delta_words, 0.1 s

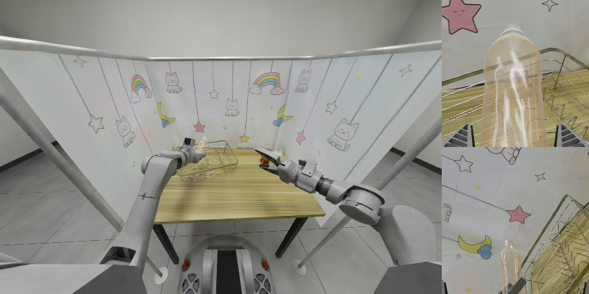R 174 356 466, -61 14 78, 39 91 14, 118. L -138 457 649, 17 48 86, 97 7 -23, 74. Base. Camera 650, 0 54 84, 100 1 0

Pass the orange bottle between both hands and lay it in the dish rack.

R down 1 tipaway 0 open 2 L left 25 down 18 away 17 tipnear 4 ccw 9 tipright 1 close 5 B500500500
